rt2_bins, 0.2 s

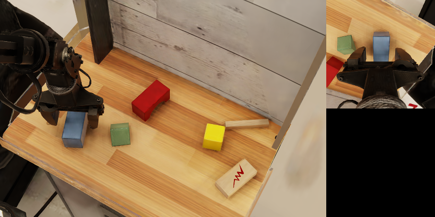R 249 89 42, 2 1 -100, -41 91 0, 52. Camera 17 -193 645, 44 24 -86, 48 -88 0

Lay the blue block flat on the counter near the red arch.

0 130 130 120 127 126 127 15
